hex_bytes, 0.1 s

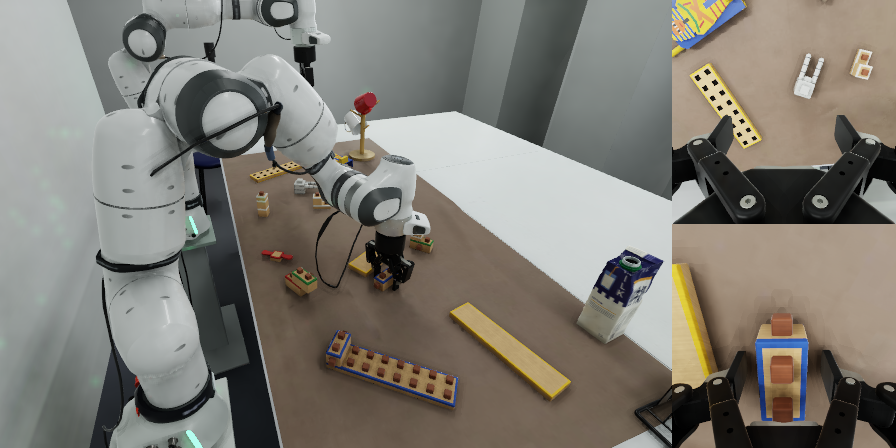R 132 639 736, 0 100 0, 68 0 -73, 62. L -102 293 1341, 3 100 2, 22 1 -98, 88. Camera 647, 0 53 85, 100 0 0

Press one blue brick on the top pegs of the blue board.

8018017F280080080049A800800800800800800000
